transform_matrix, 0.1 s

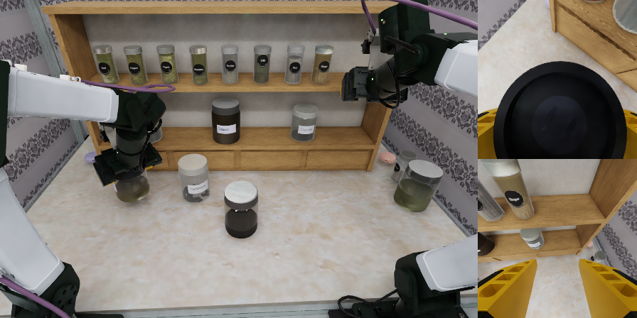R 356 -296 302, 84 -11 -54, -13 -99 1, 58. L 330 264 114, 40 34 -85, 62 -78 -2, 85. Camera -229 12 530, 82 -3 -57, -4 -100 0
right matrix: 0.533 -0.130 0.836 0.356 -0.061 -0.991 -0.115 -0.296 0.844 0.010 -0.536 0.302; gripper: 0.058
left matrix: 0.673 0.621 0.403 0.330 0.522 -0.784 0.337 0.264 0.525 -0.016 -0.851 0.114; gripper: 0.085

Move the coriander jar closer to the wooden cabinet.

right matrix: 0.534 -0.129 0.836 0.356 -0.061 -0.992 -0.114 -0.296 0.843 0.010 -0.537 0.302
left matrix: 0.687 0.620 0.379 0.334 0.533 -0.784 0.318 0.258 0.494 -0.017 -0.869 0.089; gripper: 0.044
